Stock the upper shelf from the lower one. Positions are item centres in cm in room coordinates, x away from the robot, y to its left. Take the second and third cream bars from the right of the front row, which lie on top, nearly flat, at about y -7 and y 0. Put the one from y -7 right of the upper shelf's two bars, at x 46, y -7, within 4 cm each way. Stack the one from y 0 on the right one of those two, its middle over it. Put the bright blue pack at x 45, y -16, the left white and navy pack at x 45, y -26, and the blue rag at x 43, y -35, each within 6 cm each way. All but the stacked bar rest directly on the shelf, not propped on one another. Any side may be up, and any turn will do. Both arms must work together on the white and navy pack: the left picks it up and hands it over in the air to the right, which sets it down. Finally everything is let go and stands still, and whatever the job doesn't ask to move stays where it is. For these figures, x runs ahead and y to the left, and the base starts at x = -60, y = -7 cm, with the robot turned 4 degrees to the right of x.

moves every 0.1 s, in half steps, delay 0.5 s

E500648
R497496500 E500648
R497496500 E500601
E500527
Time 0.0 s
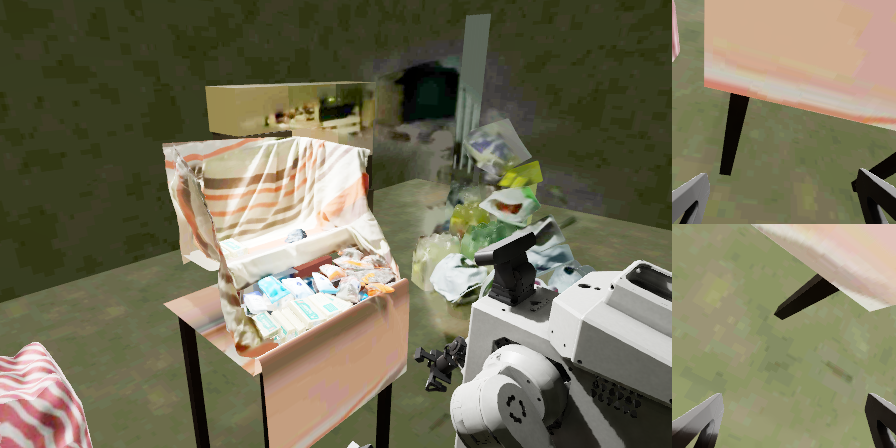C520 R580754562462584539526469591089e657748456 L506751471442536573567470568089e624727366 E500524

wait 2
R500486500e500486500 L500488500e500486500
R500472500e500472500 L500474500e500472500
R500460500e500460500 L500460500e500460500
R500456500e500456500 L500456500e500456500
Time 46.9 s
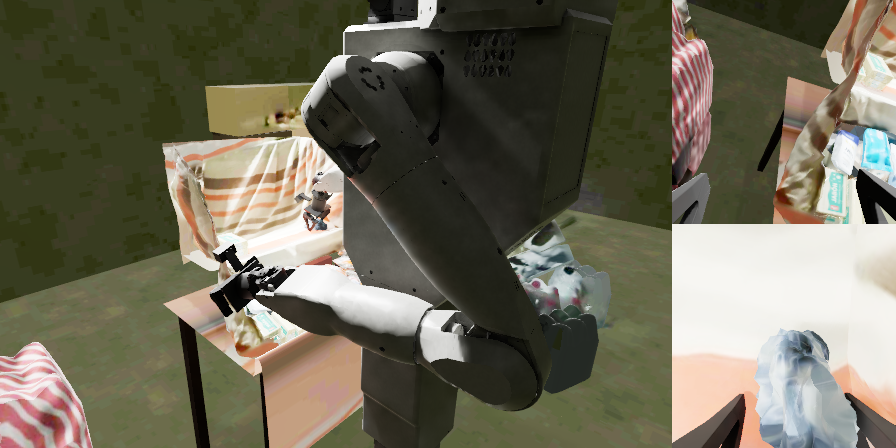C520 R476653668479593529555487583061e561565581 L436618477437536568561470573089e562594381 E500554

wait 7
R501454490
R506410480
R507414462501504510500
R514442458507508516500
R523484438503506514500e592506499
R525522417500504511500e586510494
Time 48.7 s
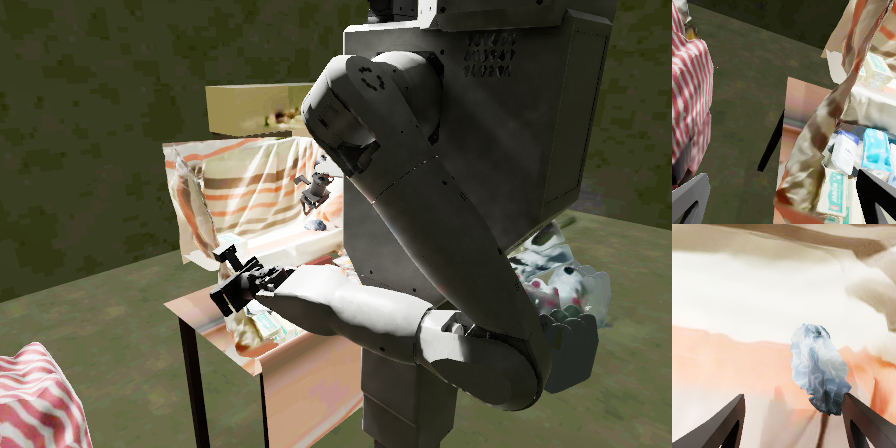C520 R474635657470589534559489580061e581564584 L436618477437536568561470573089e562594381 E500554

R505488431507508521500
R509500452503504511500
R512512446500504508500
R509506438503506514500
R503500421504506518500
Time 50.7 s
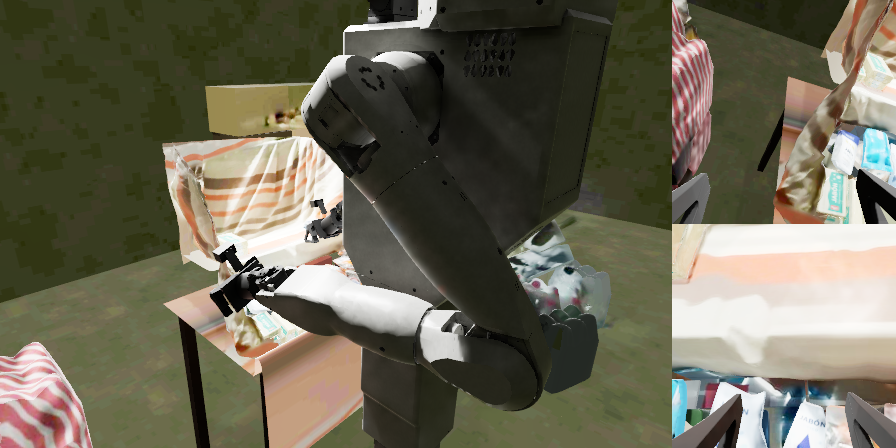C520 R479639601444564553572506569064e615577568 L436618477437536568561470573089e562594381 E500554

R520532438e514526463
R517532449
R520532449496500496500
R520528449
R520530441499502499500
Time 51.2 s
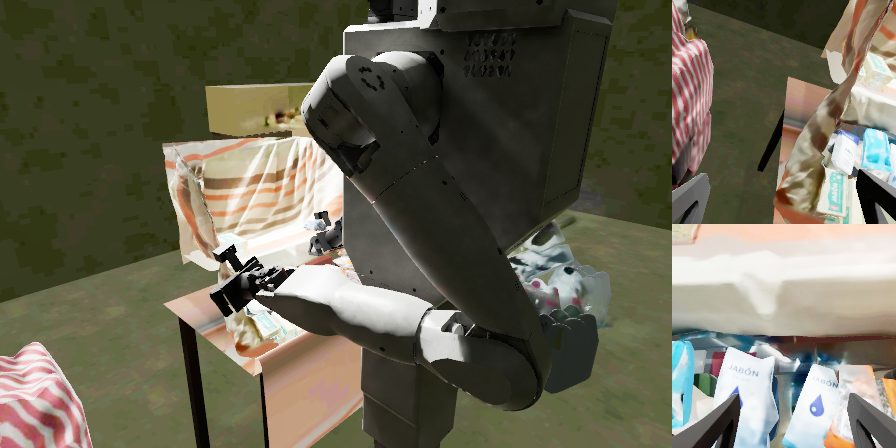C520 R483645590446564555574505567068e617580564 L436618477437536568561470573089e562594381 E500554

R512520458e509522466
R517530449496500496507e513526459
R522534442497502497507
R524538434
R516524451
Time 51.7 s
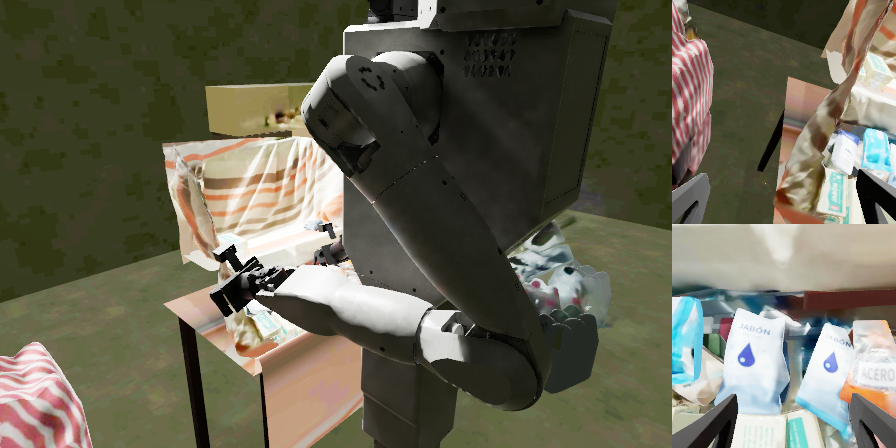C520 R488652578447564555574504567070e620584558 L436618477437536568561470573089e562594381 E500554

R514518463499500496500e512518460
R510514473e512520458
R512518466
R516524459
R513516473
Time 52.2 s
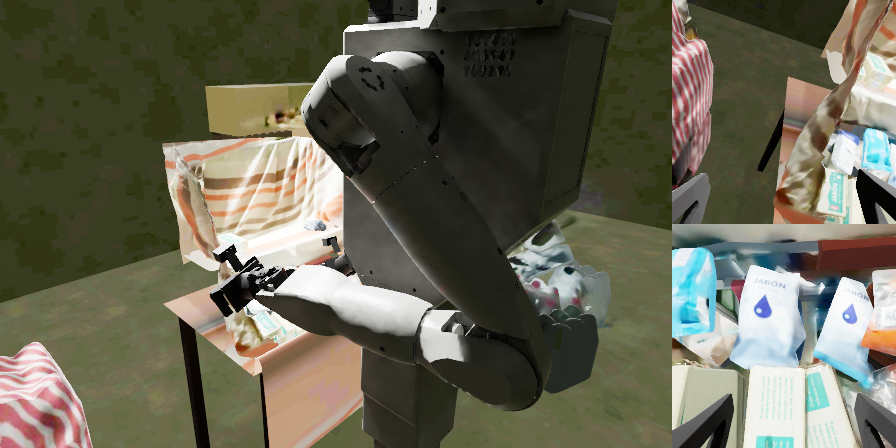C520 R492659565448566554575504566076e622590550 L436618477437536568561470573089e562594381 E500554

R507506487e509514463
R506504489500502500500e509518458
R509512477
R512520466496500496500
R507512479
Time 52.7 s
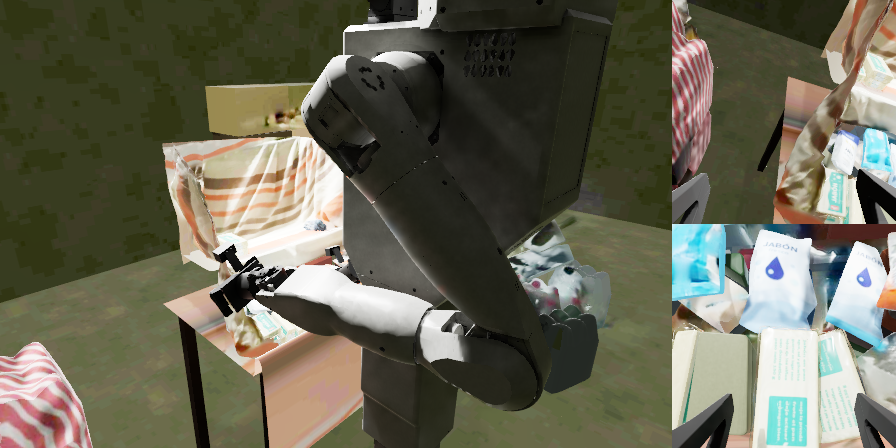C520 R495664558449567554574503567076e624593544 L436618477437536568561470573089e562594381 E500554

R503504492e506510472
Re506506475
R504504493
R503506489
R501502496
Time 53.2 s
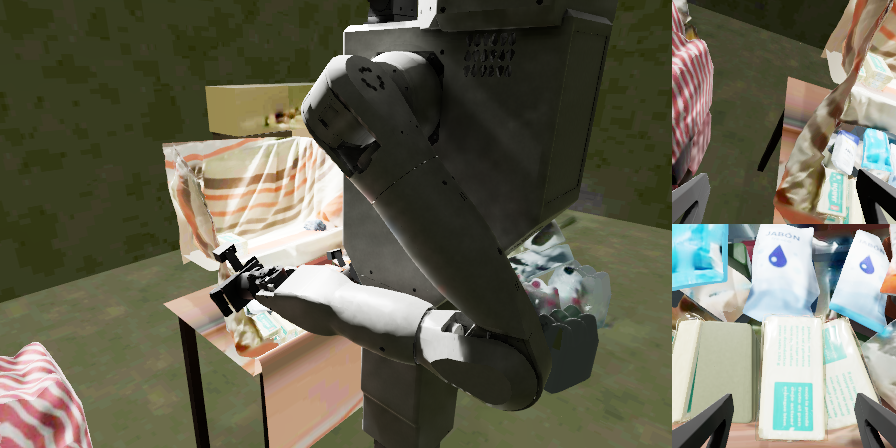C520 R495665555450567554575503566076e626596538 L436618477437536568561470573089e562594381 E500554

hold
hold
hold
hold
hold
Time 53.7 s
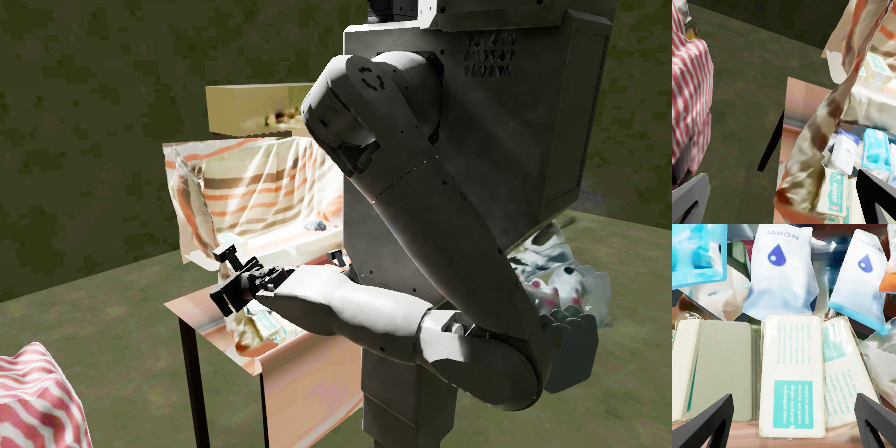C520 R496665555450567555576503565076e626597534 L436618477437536568561470573089e562594381 E500554

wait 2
R491522511
R480548522500504500500
R480546522e472526466
R473530521e472526463
R473530518
R482538513
R486534517
R483518517e480514477
R480508517e480514474
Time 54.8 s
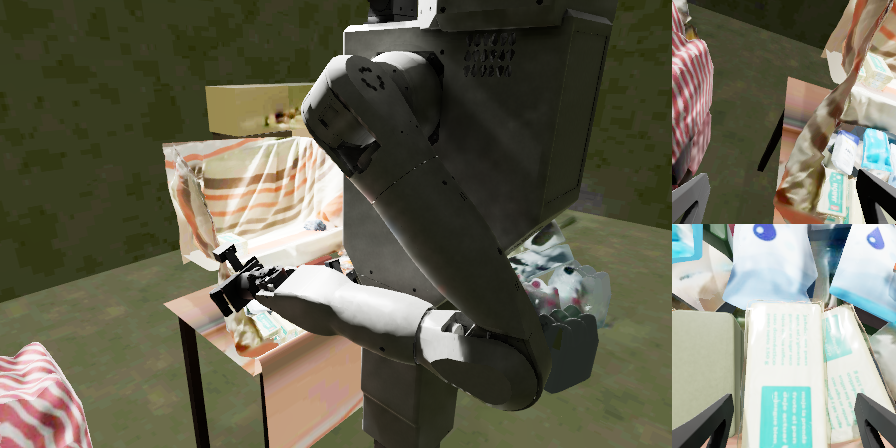C520 R493674559452567556577502564076e622601531 L436618477437536568561470573089e562594381 E500554

R491504506500502503460
R496502493499500501460
R501500496499500499460
R501498499501500499460
R501498499500500500460
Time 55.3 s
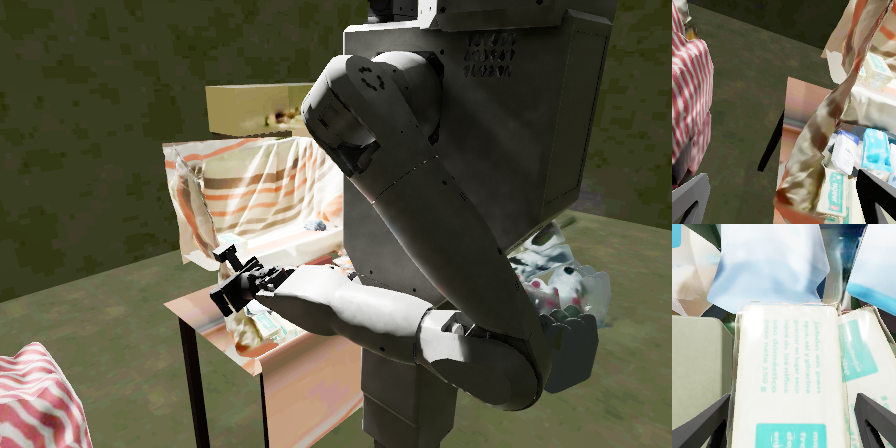C520 R490682563452567556577502564076e617605527 L436618477437536568561470573089e562594381 E500554

R501498499500500500460
R501458499
R500418500
R487392507
R479388527506498506490e511494497
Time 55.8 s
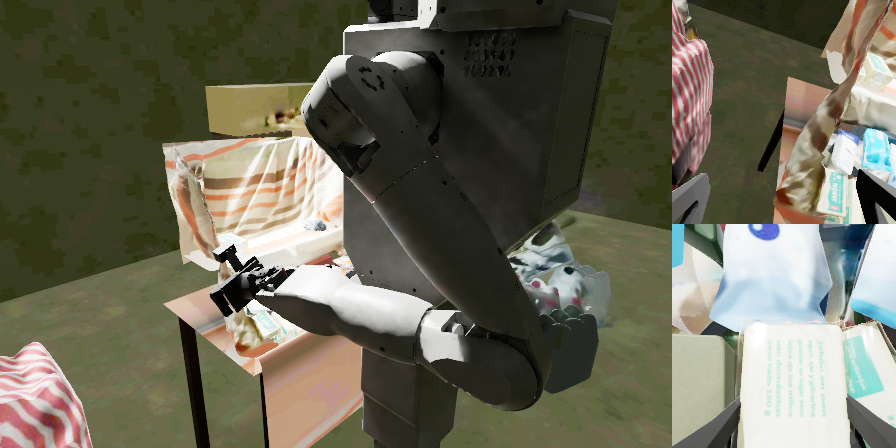C520 R488682563451567556577503564057e616606525 L436618477437536568561470573089e562594381 E500554

R469390539508496506490e500500494
R463396537508496509490
R459406521504492507490
R457400534507494507490e479504504
R454390548510496507490e472508500
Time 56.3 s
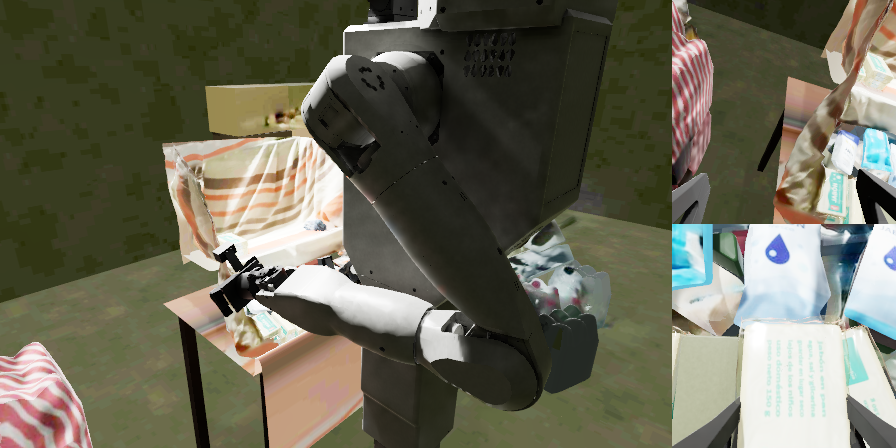C520 R489671562452569554576502564057e619604526 L436618477437536568561470573089e562594381 E500554

R456392546510496507490
R466432514504496507490
R483464506503498506490e490500499
R494486503
R499490501
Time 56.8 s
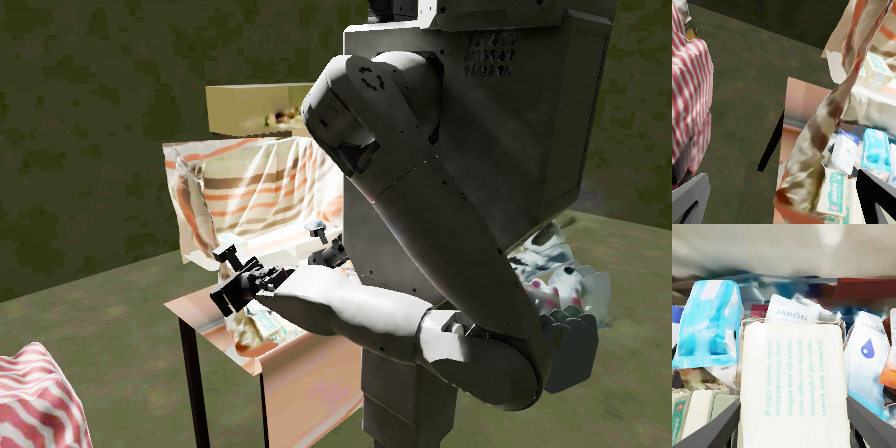C520 R481649571448565555573501568057e617604528 L436618477437536568561470573089e562594381 E500554

R499490501
R497488503
R497488503
R497490503
R499492501
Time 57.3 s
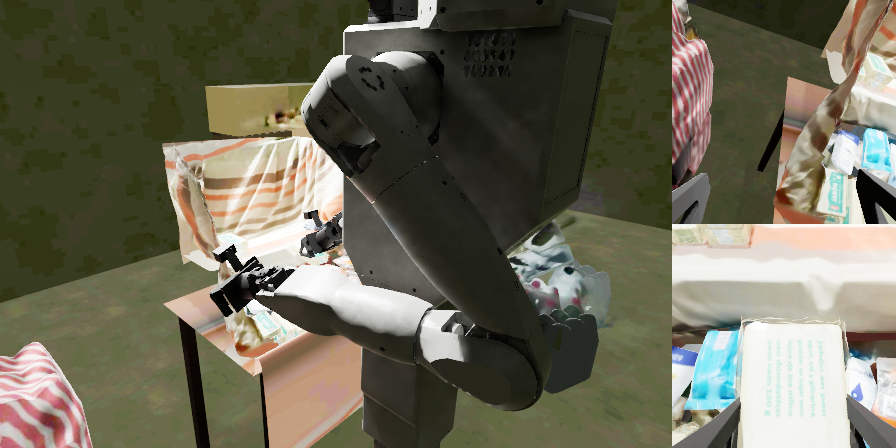C520 R476639575445562556572501569057e614605528 L436618477437536568561470573089e562594381 E500554

R499494501
R499494501
R499496501
hold
R500496500
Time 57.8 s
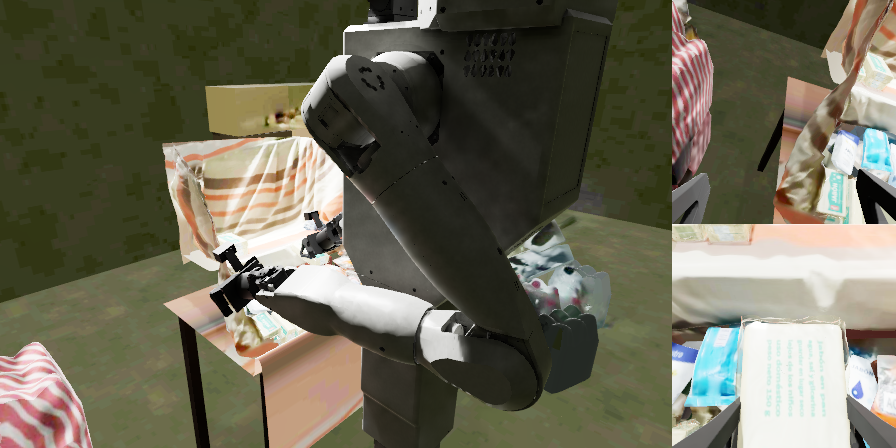C520 R476639574445562556572501570057e613606528 L436618477437536568561470573089e562594381 E500554

hold
R500496500
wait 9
R479492521499500499490
R457486542496500496490
R443476556494500497490e426514508
R462478541e449512494
R462484529497500500490
R455496528494496494490
R450498546493498493490
R460482539
R460476539499500499490
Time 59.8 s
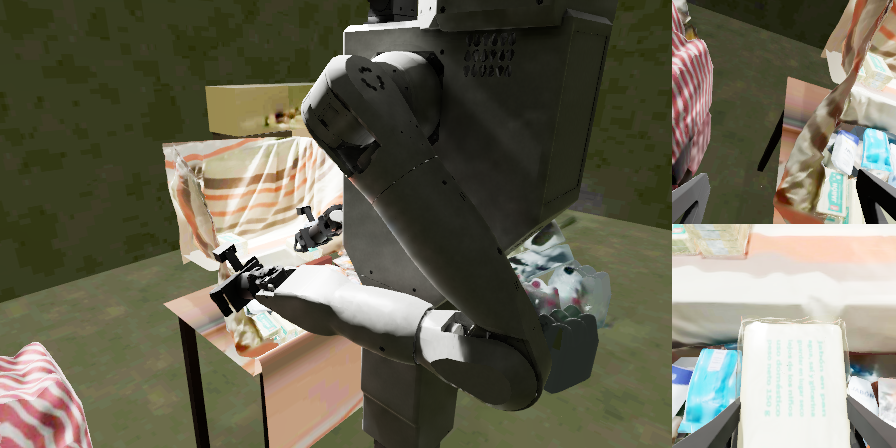C520 R470636583446563555572501569057e605607530 L436618477437536568561470573089e562594381 E500554

R455490539494498494490
R446500548493500493490
R460488534
R459484532497500500490
R453496538494498497490
